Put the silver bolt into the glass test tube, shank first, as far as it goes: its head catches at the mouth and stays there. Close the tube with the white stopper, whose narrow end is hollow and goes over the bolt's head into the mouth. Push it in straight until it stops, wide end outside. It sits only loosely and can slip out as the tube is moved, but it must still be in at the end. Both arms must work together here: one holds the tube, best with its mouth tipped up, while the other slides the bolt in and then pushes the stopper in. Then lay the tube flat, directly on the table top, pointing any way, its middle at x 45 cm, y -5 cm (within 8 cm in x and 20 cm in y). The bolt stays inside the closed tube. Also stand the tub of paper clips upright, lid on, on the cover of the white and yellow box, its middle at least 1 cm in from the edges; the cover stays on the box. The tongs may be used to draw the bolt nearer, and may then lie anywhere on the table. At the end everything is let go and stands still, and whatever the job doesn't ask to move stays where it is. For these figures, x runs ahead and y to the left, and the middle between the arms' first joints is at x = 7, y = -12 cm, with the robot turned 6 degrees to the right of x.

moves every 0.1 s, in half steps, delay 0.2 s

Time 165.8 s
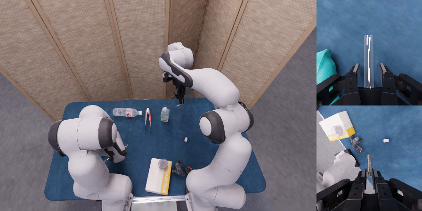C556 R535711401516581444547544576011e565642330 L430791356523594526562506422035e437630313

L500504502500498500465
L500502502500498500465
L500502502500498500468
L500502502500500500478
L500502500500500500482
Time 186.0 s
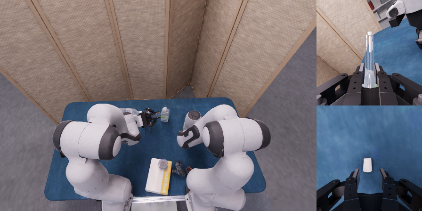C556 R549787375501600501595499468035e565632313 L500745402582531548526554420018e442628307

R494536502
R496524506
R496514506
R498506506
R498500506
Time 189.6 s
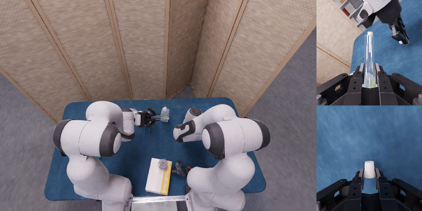C556 R545782376493600497595506469018e563631310 L500748398587542525493562422018e441629309

R405376484470448541490 L480522499507556516490
R399376477468444549490 L480520499507556514490
R407378468469444559490 L482516503506544510490
R420378462469444563490 L482512507506534508490
R432386463473448567490 L484510509504520504490
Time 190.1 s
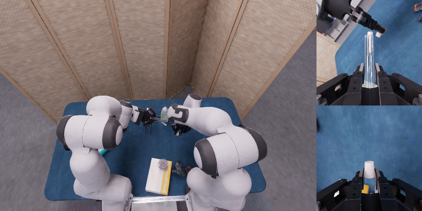C556 R529762373475594475597524496018e555628298 L499751395586551497460564434018e441631316

R437394467475452569490 L484506507502512504490
R444432491481464555490 L484504507500508502490
R449466516486474539490 L484502505
R461494526489486524490 L484500507
R467504527489490514490 L482500507
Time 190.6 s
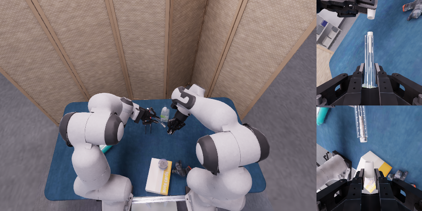C556 R517745369453575454578560517018e558628300 L499752395584552489452564440018e441633319

R477504519490494508490 L482500507
R485500513492496502490 L482500507
R494498506494496498490 L482500507
R500496500496496496490 L482500507
R502494496496496496490 L484500507
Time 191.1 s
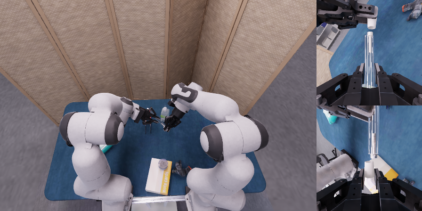C556 R511746373447569450572568518018e562631310 L498752395584552489452564440018e441633320

R504496494496496494490 L490500506
R504496494496496494490
R504496494496496494490
R506496494496496494490 L504500498
R506496494496498494490 L504498498
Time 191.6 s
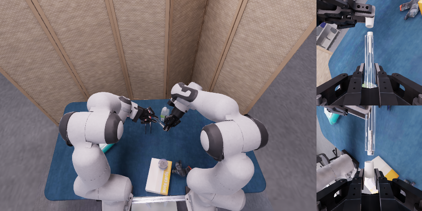C556 R511746374447569450571568518018e563631310 L496752396584553488451564441018e441633320

R506496494496498494490 L504498498
R506496494496498494490 L504498498
R506496494496498494490
R506496494496498494490
R506496494496498496490
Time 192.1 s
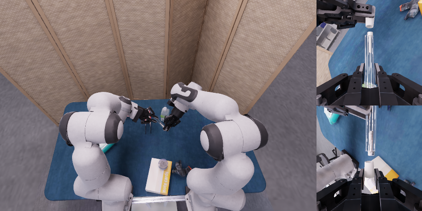C556 R511746374448569450571568518018e562631311 L496752396584553488451564441018e441633321

R504496494
R504496496
R502498496
R502498498
R502498498
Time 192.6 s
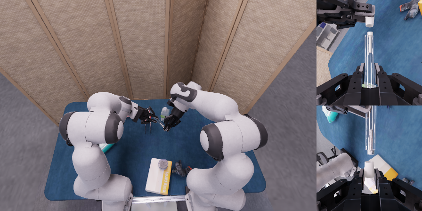C556 R511745373449569449572567519018e562631311 L496752396584553487451564441018e441633321

R502498498
R502498498
R502498498
hold
R500500500498500498490
hold
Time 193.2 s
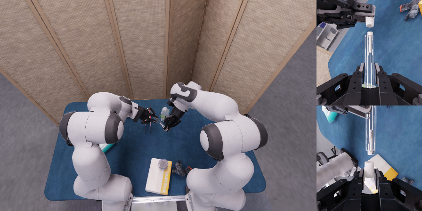C556 R511745373449569448572567518018e562631311 L497752396584553487451564440018e441633321

R498502504494500498490
R498506508492500498490
R496506510494498498490
R493508512
R494508510
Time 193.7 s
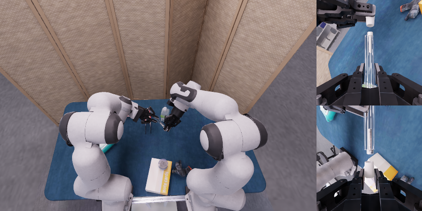C556 R512745373451569447574565517018e562631311 L497752396584553487451564441018e441633320

R496506508
R498504504
R498504504
R498502502
R498502502
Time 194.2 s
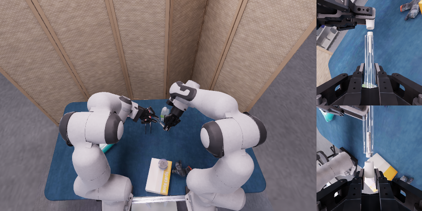C556 R511746374452569446574565517018e563632314 L496752396584553487451564441018e441633320

R498502502
R498502502
R498502502
R498502502
R498502502
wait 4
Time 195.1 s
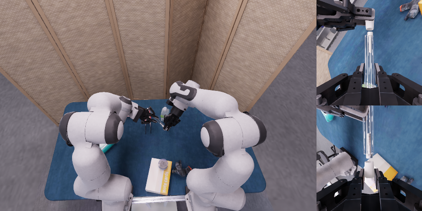C556 R511746375451568446573566517018e563633314 L496752396584553487451564440018e441633320

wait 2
R498500500
hold
R496502504
R496504506
R494504510
R493506512
R493506512
R493506512
R496504510
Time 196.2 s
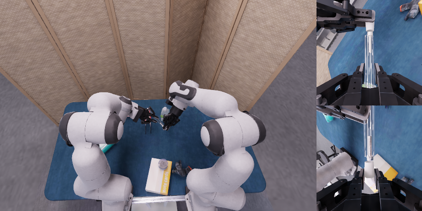C556 R510746376451568445573566517018e564633315 L496752396584553487451564441018e441633320

R496504510
R498504508
R498502506
R498502506
R498502506
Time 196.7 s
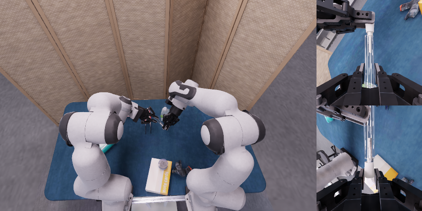C556 R510746376452568445573566517018e564634317 L496752396584553488451564441018e441633320

R498502506
R498502506
R498502506
R498502506
R498502506
R498502506
R498502506
R498502506
R498502506
R498502504
R500502504
R502502500
R504500498
R504500496
R506500494
R506502496
R504502496
R502502500
R502504502
R500504504
R500504506
R498504506
R498504508
R498504508
R498504508
R498504508
R498504508
R498502508
R498502508
R498502508
R498502508
R498502508
R498502508
R498502508
R498502508
R498502508
R498502506
R498502504
R500502502
R502500500
R504500496
R506500494
R504500496
R504500498
R502502500
R500504502
R500502504
R498502506
R498502508
R498502508
R498502508
R498502508
R498502508
R498502508
R498502508
R498502508
R498502508
R498502508
R498502508
R498502508
R498502508
R498502508
R498502508
R498502508
R498502508
R498502508
R498500508
R498500508
R498500508
R498500508
R498500508
R498500508
R498500508
R498500508
R498500508
R498500508
R498500508
R498500508
R498500508
R498500508
R498500508
R498500508
R498500506
R500500506
R502500502
R502500500
R504498498
R506498494
R504500496
R504500498
R502500500
R500502502
R500502504
R498502506
R498502508
R498502508
R498502508
R498502508
R498502508
R498502508
R498502508
R498502508
R498502508
R498500508
R498500508
R498500508
R498502508
R498500508
R498500508
R498500508
R498500508
R498500508
R498500508
R498500508
R498498508
R498498508
R498498508
R498498508
R498498508
R498498508
R498498508
R498498508
R498498508
R498498508
R498498508
R498498508
R498498508
R498498508
R498498506
R500498506
R500498502
R502498500
R504498498
R506498494
R504498496
R504498498
R502500500
R500500502
R500500504
R498500506
R498500508
R498500508
R498500508
R498500508
R498500508
R498500508
R498500508
R498500508
R498500508
R498500508
R498500508
R498500508
R498500508
R498500508
R498500508
R498500508
R498500506
R500500504
R502500500
R504500498
R506500496
R506500494
R506500494
R506500494
R506500494
R506500494
R506500494
R506500494
R506500494
R506500494
R506500494
R506500494
R506500494
R506500494
R506500494
R506500494
R506500492
R506500492
R508498490
R509498488
R511498488
R511498486
R511496488
R509496488
R507496486 L494504506
R507496484 L487504513502496504490
R507496482 L481506517504494504490
R507496482 L481506517504494504490
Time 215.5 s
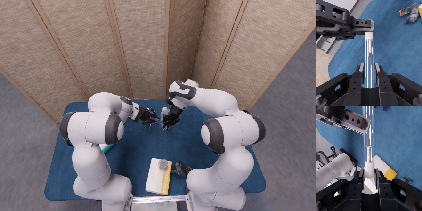C556 R511747377452568445574565516018e564634317 L499751393585551485451564441018e441633320

R507496482 L481506517504494504490
R507496482 L481506517504494504490
R507496482 L481506517504494504490
R507496484 L483506519504494504490
R507496488 L483504517504494504490
R504496492 L487502513502496504490
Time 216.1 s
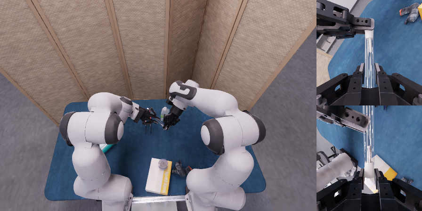C556 R511747376451568446574566516018e564633316 L498752394585551485451564441018e441633320

R500496498 L491502512
R500496502 L494502510
R498496502 L494504510
R498496504 L494504510
R498498504 L494504510
